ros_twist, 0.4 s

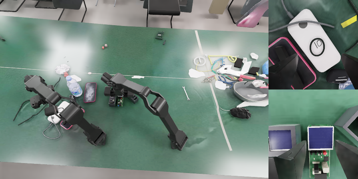R 286 134 48, 18 0 -98, -1 -100 0, 39. L 164 519 112, -6 13 -99, 90 44 0, 63. Camera -157 24 921, 49 2 -87, 5 -100 1

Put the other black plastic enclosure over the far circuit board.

right_twist: {linear: {x: 0.000, y: 0.000, z: 0.044}, angular: {x: 0.00, y: 0.00, z: 0.00}}
right_gripper: {position: 0.040}
left_twist: {linear: {x: 0.000, y: 0.000, z: 0.000}, angular: {x: 0.00, y: 0.00, z: 0.00}}
left_gripper: {position: 0.062}
